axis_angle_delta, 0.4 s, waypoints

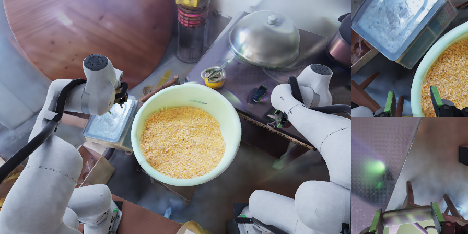R 420 -470 690, 0 0 -100, -100 2 0, 68. L 395 302 789, 17 14 -98, 57 -82 -2, 52. Camera -92 -3 1528, 52 3 -85, 4 -100 -1

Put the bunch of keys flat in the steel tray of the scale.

right position: 3.4 13.4 0.6; rotation: 0.03 -0.04 -1.00 4.4; gripper: 2.8
left position: 3.2 -10.4 -0.9; rotation: -0.35 0.31 0.89 27.7; gripper: 5.2
